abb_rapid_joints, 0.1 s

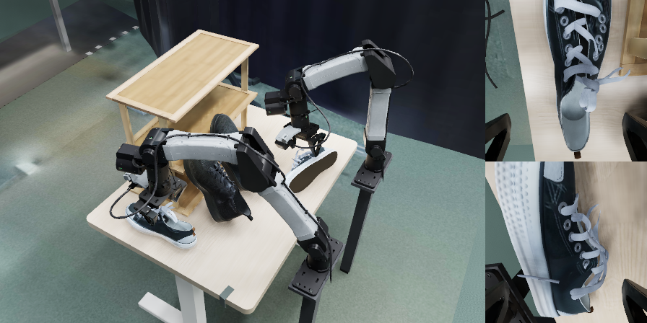R joints 25 96 70 -76 -8 -50, 210 -103 102, -25 3 -97, 94 -25 -25, 97. L joints 19 127 120 -79 2 19, 422 367 128, 7 -1 -100, -1 -100 1, 98. Camera -190 950 1048, 38 -63 -67, -85 -52 0
T_ROB_R: MoveAbsJ [25.4,96.1,70.0,-75.9,-7.8,-50.4], vmax, fine, tool0;
T_ROB_R: g_MoveTo 97.1;
T_ROB_L: MoveAbsJ [19.0,126.8,119.8,-79.5,2.1,19.1], vmax, fine, tool0;
T_ROB_L: g_MoveTo 98.2;

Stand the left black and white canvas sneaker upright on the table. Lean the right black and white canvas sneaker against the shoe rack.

T_ROB_R: MoveAbsJ [25.5,96.4,72.3,-76.2,-10.0,-50.8], vmax, fine, tool0;
T_ROB_R: g_MoveTo 97.6;
T_ROB_L: MoveAbsJ [18.4,128.4,121.1,-80.4,0.9,18.6], vmax, fine, tool0;
